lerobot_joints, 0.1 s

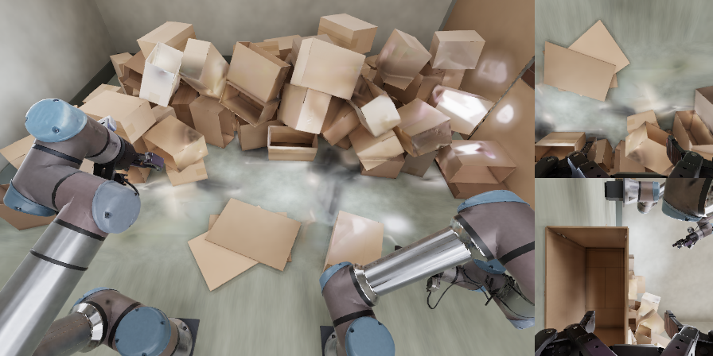R joints 15 -41 101 -60 -57 -89, 344 -491 129, 31 95 0, 0 -1 100, 88. L joints 71 -127 112 -102 -82 -16, 369 336 543, 48 -2 -88, 1 100 -2, 88. Camera -116 -35 1074, 66 3 -75, 5 -100 0
{"right_j1.pos": 14.9, "right_j2.pos": -40.7, "right_j3.pos": 101.0, "right_j4.pos": -59.8, "right_j5.pos": -57.4, "right_j6.pos": -89.2, "right_grip.pos": 100, "left_j1.pos": 71.4, "left_j2.pos": -127.2, "left_j3.pos": 112.0, "left_j4.pos": -102.0, "left_j5.pos": -81.9, "left_j6.pos": -16.0, "left_grip.pos": 100}

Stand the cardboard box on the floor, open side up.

{"right_j1.pos": 16.1, "right_j2.pos": -41.7, "right_j3.pos": 103.3, "right_j4.pos": -61.3, "right_j5.pos": -56.3, "right_j6.pos": -89.2, "right_grip.pos": 60, "left_j1.pos": 71.4, "left_j2.pos": -127.2, "left_j3.pos": 112.0, "left_j4.pos": -102.0, "left_j5.pos": -81.9, "left_j6.pos": -16.0, "left_grip.pos": 100}
